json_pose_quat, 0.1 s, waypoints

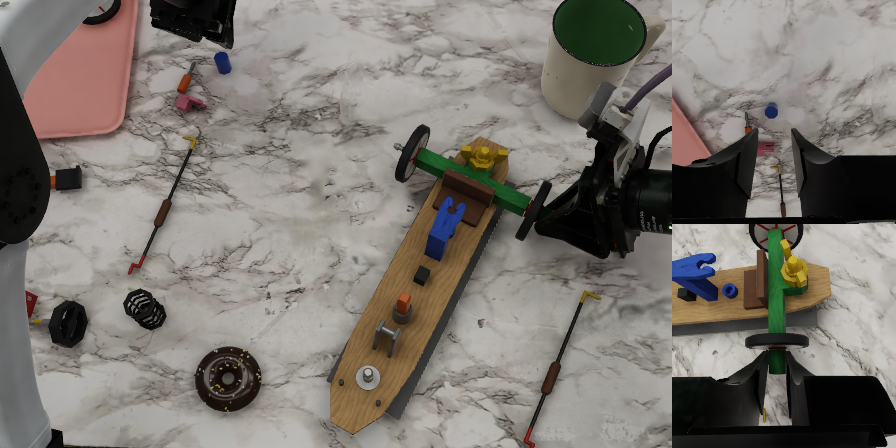R 300 -179 66, 34 80 -50, 87 -46 -14, 18. L 527 198 83, 49 -17 -86, -28 -96 3, 35. Camera 1 -1 697, 41 6 -91, 4 -100 -5
{"right": {"position": [0.300, -0.179, 0.066], "rotation": [0.310, -0.759, -0.415, -0.395], "gripper": 0.018}, "left": {"position": [0.527, 0.198, 0.083], "rotation": [0.052, 0.954, -0.132, 0.263], "gripper": 0.035}}

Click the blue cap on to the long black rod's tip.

{"right": {"rotation": [0.312, -0.761, -0.412, -0.393], "gripper": 0.005}, "left": {"position": [0.535, 0.201, 0.067], "rotation": [0.038, 0.952, -0.149, 0.265], "gripper": 0.034}}
